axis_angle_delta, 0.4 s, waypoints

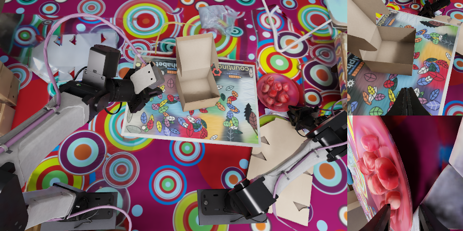R 387 -612 30, 77 24 -59, -58 -15 -80, 28. L 298 -1 376, 25 -80 -54, -95 -31 1, 0. Camera 1 1 944, 37 -7 -93, -3 -100 7

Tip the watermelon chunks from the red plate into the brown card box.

right position: 0.7 0.5 -0.7; rotation: -0.40 0.91 0.13 1.6; gripper: 2.8
left position: 0.0 0.0 0.0; rotation: 0.76 0.01 0.65 0.3
